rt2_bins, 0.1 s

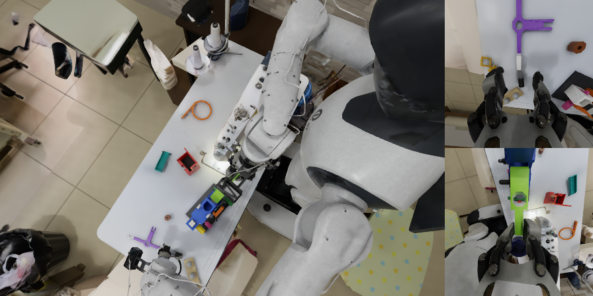R 240 219 318, 10 41 -91, 98 -20 1, 17. L 342 615 73, 24 6 -97, 18 -98 -2, 55. Camera 237 308 1017, 12 -21 -97, -87 -50 0

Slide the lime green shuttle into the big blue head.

0 128 128 127 128 128 128 255 128 128 128 128 128 128 137
